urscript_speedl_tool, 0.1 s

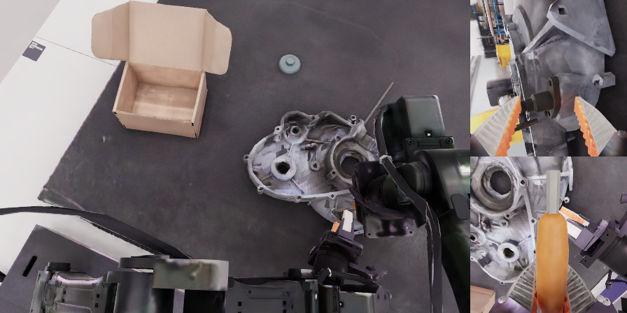R 198 548 111, -2 99 10, 4 10 -99, 18. L 209 695 107, 39 40 83, -17 92 -36, 45. Camera 750, 0 94 33, 100 0 0

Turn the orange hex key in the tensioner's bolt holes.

speedl(in_tool([0.006, -0.045, -0.023, 0.09, 0.05, -0.87]), a=5) # right
rq_move(255) # right
speedl(in_tool([0.000, 0.000, 0.000, 0.00, 0.00, 0.00]), a=5) # left
rq_move(131) # left
